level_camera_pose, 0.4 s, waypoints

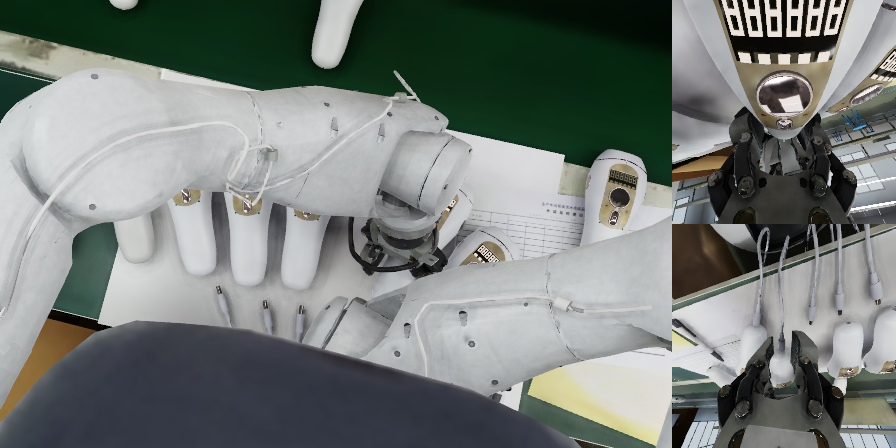R 39 916 17, 5 99 9, -87 0 49, 23. L 84 926 91, 6 94 -34, 85 -22 -48, 54. Camera 974, 0 99 16, 100 0 0
R510729254505599509413500549023 L521731273506594466585478452054

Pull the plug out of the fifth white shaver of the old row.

R510731254505599509412500548000 L521731273505594467585478452040
